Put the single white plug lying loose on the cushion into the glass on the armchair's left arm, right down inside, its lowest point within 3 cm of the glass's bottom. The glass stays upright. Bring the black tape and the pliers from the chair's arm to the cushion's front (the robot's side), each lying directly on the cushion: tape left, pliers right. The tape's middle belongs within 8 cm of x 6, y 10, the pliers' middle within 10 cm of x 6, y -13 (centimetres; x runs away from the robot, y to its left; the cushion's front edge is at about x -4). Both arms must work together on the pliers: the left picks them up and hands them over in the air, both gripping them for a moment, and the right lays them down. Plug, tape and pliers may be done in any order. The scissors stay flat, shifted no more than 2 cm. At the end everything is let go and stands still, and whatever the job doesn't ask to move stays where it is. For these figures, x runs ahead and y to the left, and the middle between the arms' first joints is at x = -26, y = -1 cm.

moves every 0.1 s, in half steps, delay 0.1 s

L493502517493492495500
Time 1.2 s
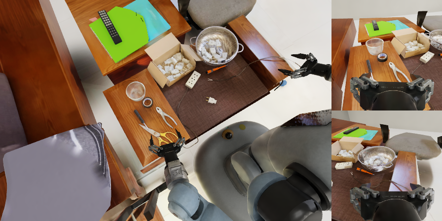C575 R639696362441557557570500572104e704660231 L498695281478557579597504524104e578662161

L486506535485484489500
L478498569477476486489e170326414
L480528574460468477489e092314488
L479544589445456466484e061348605
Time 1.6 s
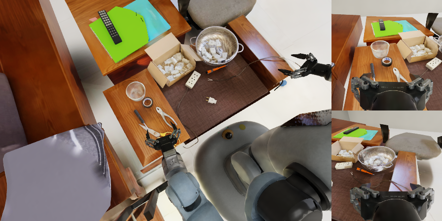C575 R639696362441557557570500572104e704660231 L492692289472560575594500534098e556655156

L475560593432446461490e040312715
L461568584417442460487e121424775
L431582543399434463491e215492815
L416574509397440473492e286488790
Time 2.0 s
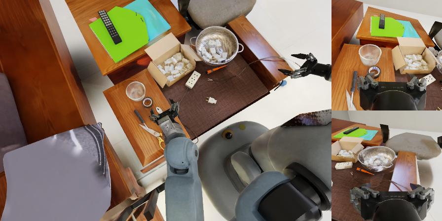C575 R639696362441557557570500572104e704660231 L494693312476568569586482547082e514649170

L424548497404454482500e314438759
L434520486423470492500e359424697
L439500475441480502500e401426637
L449486477463486506500e442444578
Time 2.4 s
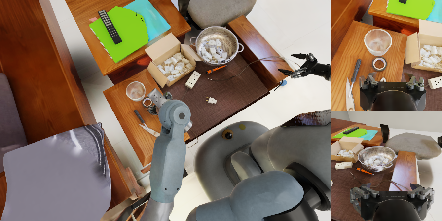C575 R639696362441557557570500572104e704660231 L489702315477590537573491568076e493650198

L470484499490496504500
hold
hold
hold
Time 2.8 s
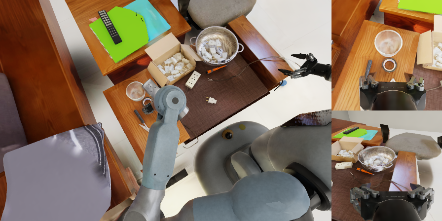C575 R639696362441557557570500572104e704660231 L484700313473593526571500571076e487644206

hold
L493516508
L484536513
L481550516
L484552513e492488510
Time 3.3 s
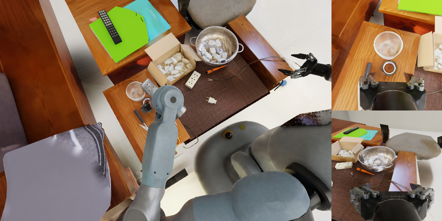C575 R639696362441557557570500572104e704660231 L482704315473592527571500570076e487644207

L487540510500498500500e485474509
L482528506
L491524507
L493524506
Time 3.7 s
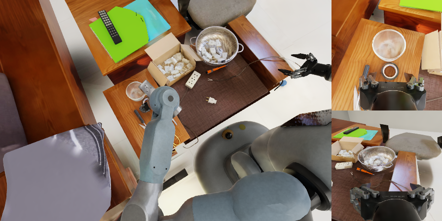C575 R639696362441557557570500572104e704660231 L479711318473592527570500571076e486642208

L497520503e488476508
L497518501e485468509
L490510503
L494510504
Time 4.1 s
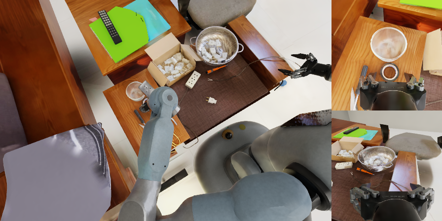C575 R639696362441557557570500572104e704660231 L478715318473592527570500571076e484640210

L497512503
L498512504e492484510
L499512502e490478509
L494502500498500499460
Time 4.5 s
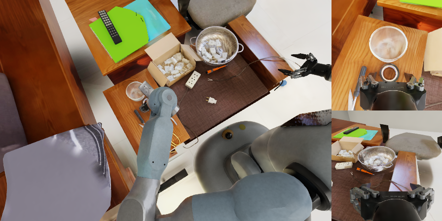C575 R639696362441557557570500572104e704660231 L478718319473592527570500571076e484639210

L497500501500500500460
L497498501500498500460
L500500500500500500460
L500500500500500500460
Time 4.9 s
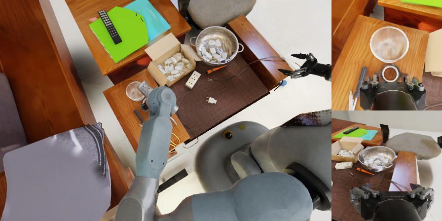C575 R639696362441557557570500572104e704660231 L477718319473593526570500571053e483637211

L500500500500500500460
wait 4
L509476495
L516452487
L536440491502524501490
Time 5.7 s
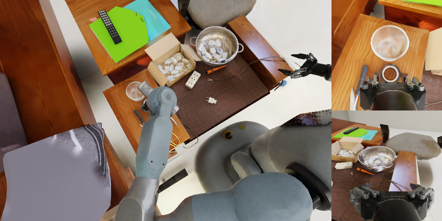C575 R639696362441557557570500572104e704660231 L478715318474593525570500571053e483636210

L554444490502546501490
L561468488502558501490e498448458
L559486494502562501490e486396477
L559502488499562502490
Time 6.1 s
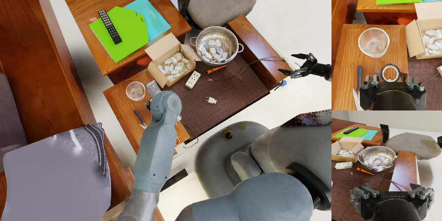C575 R639696362441557557570500572104e704660231 L489707316483593534589499546053e482626204

L559498488499570502490e486344514
L564502481499580502490e493340523
L570504472497588501490e499362519
L573504465497594503490e502390516
